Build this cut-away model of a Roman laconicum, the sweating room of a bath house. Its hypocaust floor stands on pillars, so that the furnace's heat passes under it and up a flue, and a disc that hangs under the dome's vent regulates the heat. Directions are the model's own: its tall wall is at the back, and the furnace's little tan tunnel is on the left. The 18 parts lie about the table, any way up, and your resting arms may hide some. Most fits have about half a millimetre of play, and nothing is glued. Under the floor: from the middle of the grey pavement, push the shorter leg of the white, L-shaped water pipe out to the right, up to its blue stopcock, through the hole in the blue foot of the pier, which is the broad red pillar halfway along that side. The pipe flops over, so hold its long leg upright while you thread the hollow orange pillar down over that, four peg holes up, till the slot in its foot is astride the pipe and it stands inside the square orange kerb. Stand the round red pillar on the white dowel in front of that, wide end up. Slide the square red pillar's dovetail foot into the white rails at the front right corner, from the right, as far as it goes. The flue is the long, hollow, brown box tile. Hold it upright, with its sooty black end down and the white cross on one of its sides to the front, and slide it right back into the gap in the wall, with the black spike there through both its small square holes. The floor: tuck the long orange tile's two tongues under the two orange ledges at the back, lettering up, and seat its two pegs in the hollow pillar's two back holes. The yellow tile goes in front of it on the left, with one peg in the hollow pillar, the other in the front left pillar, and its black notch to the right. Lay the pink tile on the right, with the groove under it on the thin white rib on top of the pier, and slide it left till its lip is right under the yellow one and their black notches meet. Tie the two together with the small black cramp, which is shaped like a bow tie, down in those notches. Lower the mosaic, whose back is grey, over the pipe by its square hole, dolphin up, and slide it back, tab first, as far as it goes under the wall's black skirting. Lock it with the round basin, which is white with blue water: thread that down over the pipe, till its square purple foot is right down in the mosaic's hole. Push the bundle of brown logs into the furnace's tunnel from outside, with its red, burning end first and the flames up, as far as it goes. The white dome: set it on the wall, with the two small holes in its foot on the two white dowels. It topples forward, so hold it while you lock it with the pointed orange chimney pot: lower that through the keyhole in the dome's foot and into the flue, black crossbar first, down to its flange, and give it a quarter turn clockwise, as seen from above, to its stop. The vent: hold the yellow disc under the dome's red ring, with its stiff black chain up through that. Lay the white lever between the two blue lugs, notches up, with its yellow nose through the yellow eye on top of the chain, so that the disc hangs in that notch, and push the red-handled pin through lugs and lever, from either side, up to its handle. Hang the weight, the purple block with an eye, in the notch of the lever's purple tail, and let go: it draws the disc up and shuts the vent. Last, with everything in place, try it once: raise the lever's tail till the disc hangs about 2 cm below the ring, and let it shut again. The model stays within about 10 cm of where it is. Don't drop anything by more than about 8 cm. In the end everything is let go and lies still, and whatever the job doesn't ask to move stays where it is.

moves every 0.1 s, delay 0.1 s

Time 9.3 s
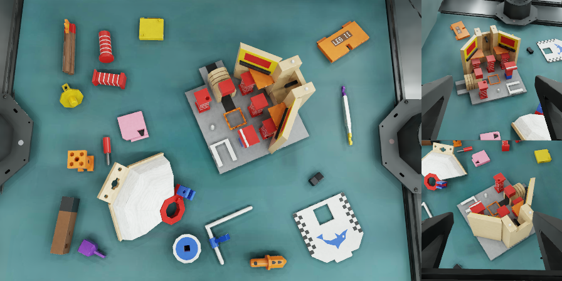C578 R573599299414550512515503599072 L447589298594533511513498401072

R496495501 L504496501
R485498498500498496462 L508507499499501504487
R475501494499496492462 L512519496498503508487
R457509488499492486476 L518542491496504515492
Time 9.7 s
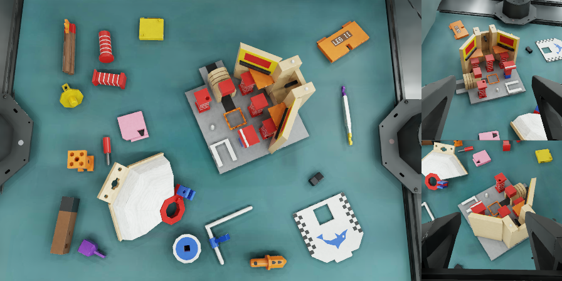C578 R571599299416553510514503599039 L448591297593536509510497401060

R446514482500490482495 L522559490495503520500
R440521477500489480500 L521570484495505524500
R440525473501488480500 L516575481495506526500
R442530469501488480500 L508576481497505526500
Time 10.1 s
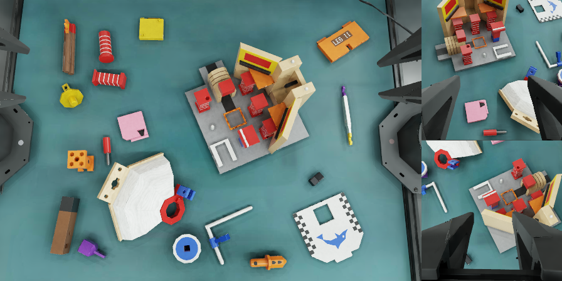C578 R553607291430571500502502600034 L453613292581558501507493401059

R444534467502488480500 L502577480498504527500
R447537464503489481500 L495576480499504527500
R451539462503489482500 L489575482501504528500
R456541460503489484500 L483571486503503527500
